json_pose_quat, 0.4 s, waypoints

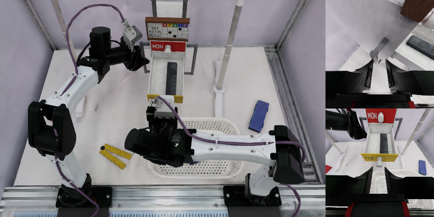R 219 9 271, 99 -5 -14, -5 -100 0, 36. L 465 83 254, 51 -80 -30, -85 -53 -4, 37. Camera -175 0 944, 51 2 -86, 0 -100 -2
{"right": {"position": [0.219, 0.009, 0.271], "rotation": [0.017, 0.756, -0.020, 0.654], "gripper": 0.036}, "left": {"position": [0.465, 0.083, 0.254], "rotation": [0.272, 0.699, -0.403, 0.525], "gripper": 0.037}}

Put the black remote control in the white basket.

{"right": {"position": [0.209, 0.008, 0.307], "rotation": [0.030, 0.752, -0.025, 0.658]}, "left": {"position": [0.446, 0.110, 0.275], "rotation": [0.277, 0.697, -0.400, 0.526], "gripper": 0.038}}
